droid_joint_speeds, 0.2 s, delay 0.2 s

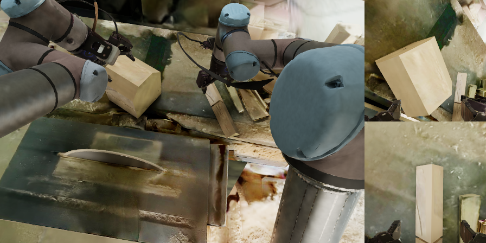R joints 90 -59 98 -129 -90 168, 620 -213 27, 0 0 -100, 23 -97 0, 87. L joints 64 -72 105 -146 -111 128, 595 94 178, 16 -49 -86, 33 -79 51, 88. Camera 77 -4 760, 49 -9 -87, -10 -99 5

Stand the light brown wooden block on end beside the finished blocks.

[0.00, 0.00, 0.00, 0.00, 0.00, 0.00, 0.00, -0.07, 0.00, 0.28, -0.52, 0.07, 0.06, 0.00]
